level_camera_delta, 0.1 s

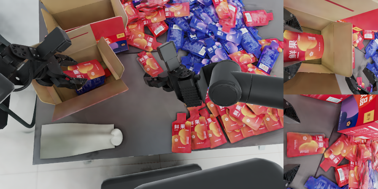R 60 777 344, -32 77 56, 87 0 49, 84. L -198 676 286, 41 87 28, 52 2 -85, 63. Camera 833, 0 95 30, 100 0 0

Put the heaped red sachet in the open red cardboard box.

R494521507501499500501 L491546505497500500489
